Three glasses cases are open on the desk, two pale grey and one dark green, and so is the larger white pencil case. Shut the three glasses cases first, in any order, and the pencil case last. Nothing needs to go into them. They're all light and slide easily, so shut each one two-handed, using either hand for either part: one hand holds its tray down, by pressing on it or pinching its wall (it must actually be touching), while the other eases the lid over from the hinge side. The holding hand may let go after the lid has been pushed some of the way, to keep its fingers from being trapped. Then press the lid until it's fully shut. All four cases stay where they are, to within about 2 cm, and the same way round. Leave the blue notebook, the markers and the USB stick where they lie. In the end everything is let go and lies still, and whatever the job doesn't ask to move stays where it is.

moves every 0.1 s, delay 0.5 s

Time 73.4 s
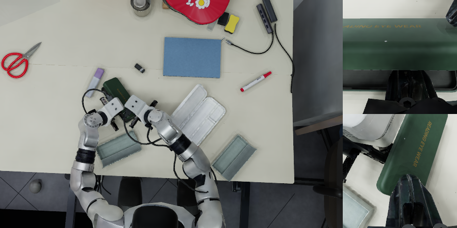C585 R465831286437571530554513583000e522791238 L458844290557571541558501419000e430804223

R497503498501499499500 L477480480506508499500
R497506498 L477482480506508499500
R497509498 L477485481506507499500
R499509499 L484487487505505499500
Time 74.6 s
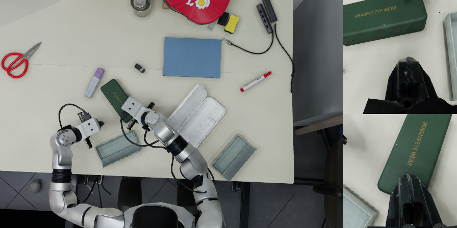C585 R462835285437572529553513584000e520792237 L440834273561570537542511410000e417798208

R505508499 L494498498503504501500
R506509498 L494498499503503501500
R506509498 L496498499502502501500
R506508498500500497500 L496498500
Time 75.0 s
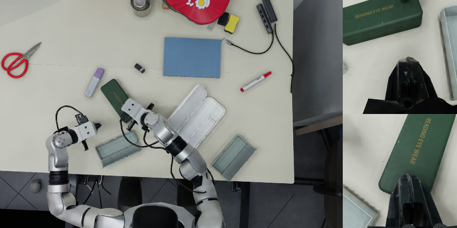C585 R462837284437572528553513584000e520793237 L438833272563569536538514408000e417797207

R506508498499501496500 L497498501
R506509498499501496500 L497498501
R506509498499501497500 L497499500
R506508498499501497500 L498499500
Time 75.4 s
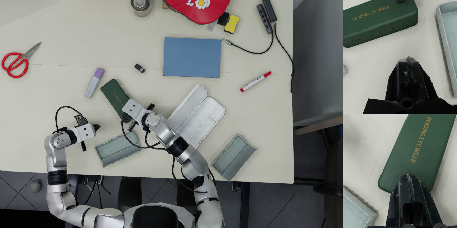C585 R462837284435570529552513584000e521794236 L438833271564568535533516407000e417797207

R505508498499501497500 L498499500
R505508498498501497500
R505508499498500497500
R505507499
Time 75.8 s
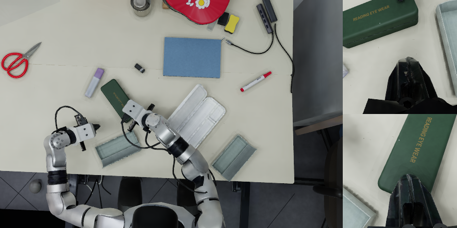C585 R462837284435570530552512585000e521795236 L437832271564568535532517407000e417797207

R505507499
R505507499
R505507499
R502498500
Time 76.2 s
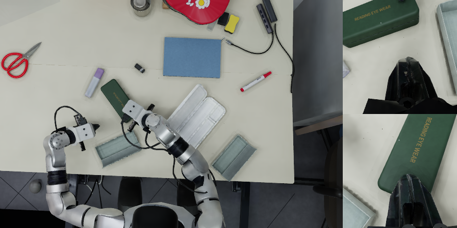C585 R462837284436570530552512585000e521795236 L437832271564568535532517407000e416797207

R500489501
R500486491501500500500 L502500495502508502500
R497484482504498506500 L504501490504515505500
R493479471506496509500 L506502486505521508500
R490474466507495509500 L507503484505523509500
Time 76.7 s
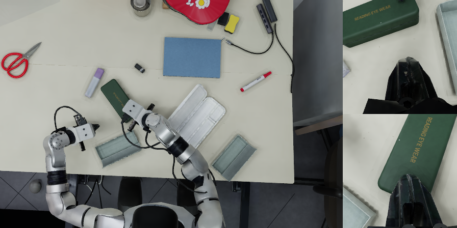C585 R462837284436571529552512585000e521795236 L437832271564568535533517407000e416797207

R493473463508495508500 L508503483505523508500
R495474461508495508500 L507504483504523508500e497490504
R496479473506496506500 L505503488503516506500e496488503
R497480473505496506500 L506503487502516505500
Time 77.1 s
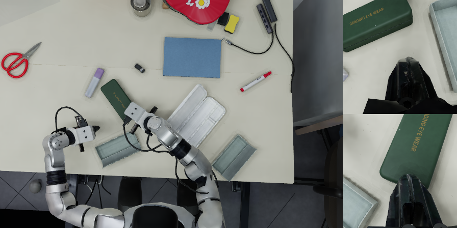C585 R465837280438572530553510584000e524798235 L438832269566569530523520405000e416797207

R501482469505497506500 L509504486502517503500
R501485471504497506500 L507503488502515503500
R501485469505497505500 L505504488502515504500
R502488466505497504500 L505505486502517505500e498491504
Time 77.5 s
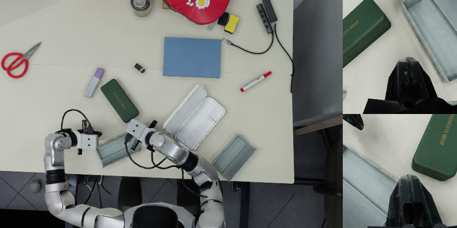C585 R464831268432566532548508587000e530806229 L439832264565574517495527404000e416796208

R502490468504497504500 L505505488502515504500e498489504
R501495468505496504500e514508484 L505506486501515504500
R500502467505495504500e520507484 L507507486501515502500
R499505464503495504500 L505505487502515503500
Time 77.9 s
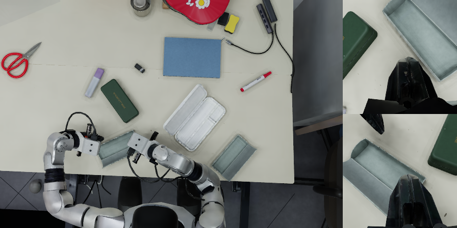C585 R465828258428562533546506589000e532811224 L441833260564576508477529407000e415793209

R492506475503495505500 L504505489502514503500
R491509488503496504500 L504505491501511503500e500493506
R492511497503498504500 L504505493501509502500e499491506
R492509497501498504500 L502505493500507501500
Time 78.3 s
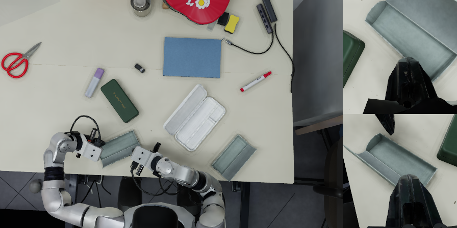C585 R468827249427559535544502590000e535815218 L443834255561580498459529413000e415791210

R493507498501499503500 L504505494499506499500
R493505498501499503500 L503503497500504500500
R494505498 L503502497500504500500
R495505498 L502502496500504501500e500494503
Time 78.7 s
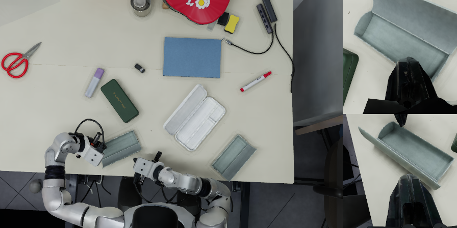C585 R468832242425557534541499591000e541816214 L443835252557582492446530421000e415790211

R495505498 L502503496500505501500e500493504
R496503498501499502500 L502503496499503501500
R496500498 L503503497
R497497498
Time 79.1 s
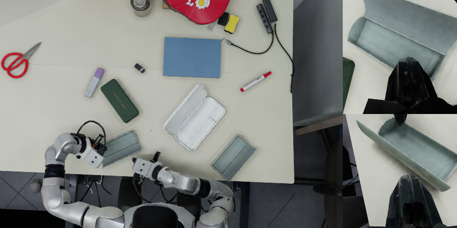C585 R467835242424555534540498592000e543816213 L444836251556582489441530425000e415789212

R497496498
R497496498
R496496498500499503500
R497496498
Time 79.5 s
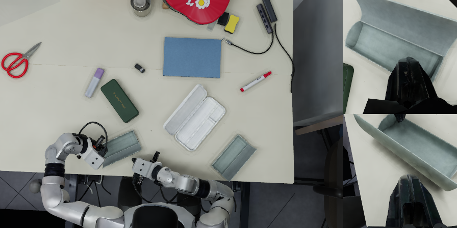C585 R466838242424555535540498592000e544816213 L444836249554583486437529428000e415787213

R498498499
hold
hold
hold
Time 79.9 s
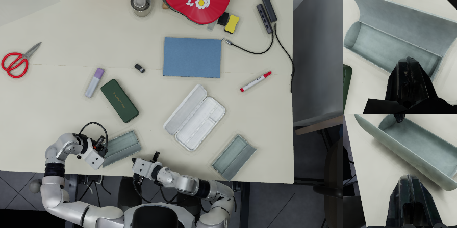C585 R466838242424555534540498592000e544816213 L444837249554583486437528427000e415787213

hold
R500500501 L500503500
R499500502 L500506500
R499500502 L499508500
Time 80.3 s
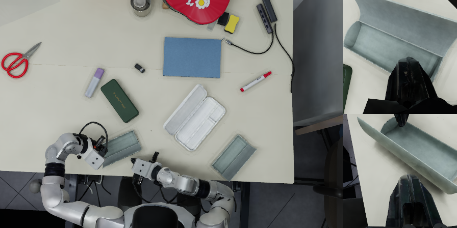C585 R466837241422553534539498592000e544816212 L445837249554583486437528427000e415787213

R498499503 L497509500
R498498504 L498510500
R498498504 L498509499
R499498504 L498509499
R499498503 L497509499
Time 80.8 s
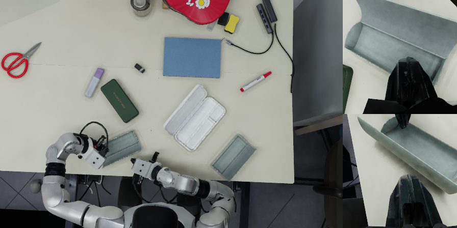C585 R466837241422553534539499592000e544816212 L445838250555582486438529427000e415788213

R499498502 L497510499
R499498502 L497509499
R499498502 L498509499
L498509499
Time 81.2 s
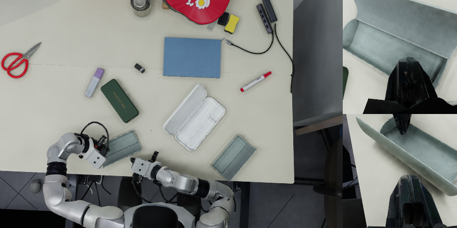C585 R465837242423554534539499592000e543816213 L445840250555582486438529427000e416790213

L497509497
L496509496
L496509494
L496509494
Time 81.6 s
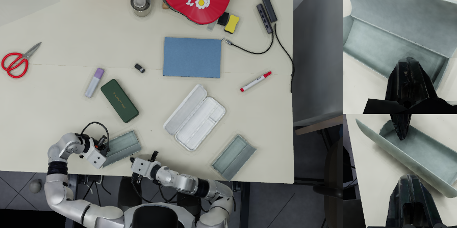C585 R465837242422553534539498592000e543816213 L445843250555582486438529427000e416791214

L500500500500500500500
hold
hold
hold
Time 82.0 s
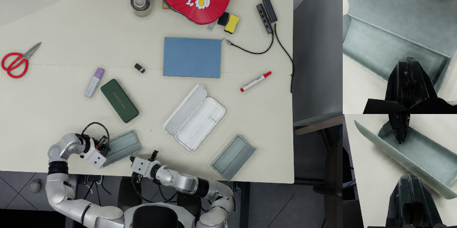C585 R465837243423553534539498592000e543816213 L445844250556582487438531428000e417792214

R496492510 L499503498
R492485519499501500500 L498505497
R489484525499502499500 L498504497
R490490527498504499500 L498504497
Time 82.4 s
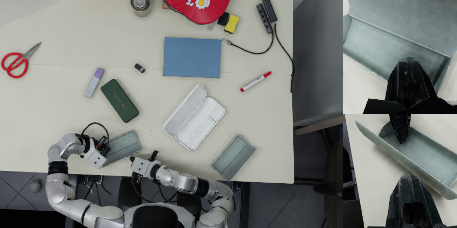C585 R465837243423553534539498592000e543815214 L445844250556582488438532429000e417792214

R495497520498504498500 L499501498
R499501512498503499500 L499499499
R501502505498503499500 L499490500500500501500
R500501503499502499500 L498480502
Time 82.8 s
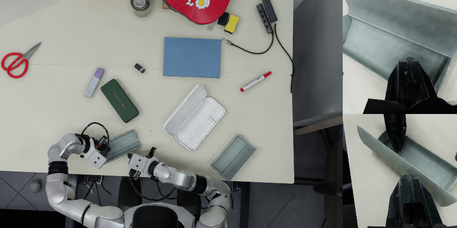C585 R462833247422553534539498592000e540815217 L445844250556582488438532428000e417793214

R499500503499502499500 L497472507502498499500
R500501505499503499500 L496471511503497498500
R497504510499503499500 L495472515504495497500
R495508515 L495474517505495497500
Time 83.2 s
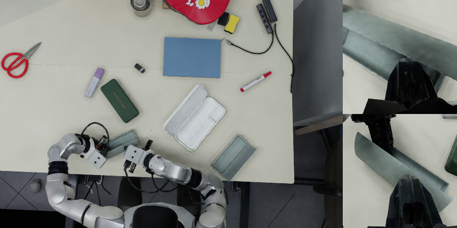C585 R460831252424554536542499591000e535813221 L445844250556582488438532428000e417792214

R496508513 L496483512504496498500
R497509512500502499500 L495488509504496499500
R496509512 L496491507504496499500e498489499
R495509513 L496491507504496499500e498489499
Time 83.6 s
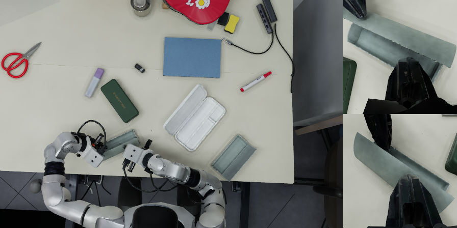C585 R459832253425556536544501590000e534813221 L444836252556582490440533427000e415788214

R497507510 L498495503
R500507505501501499500 L500498501501499499500
R503506502 L500497501502498499500
R504506501 L499497502503498499500
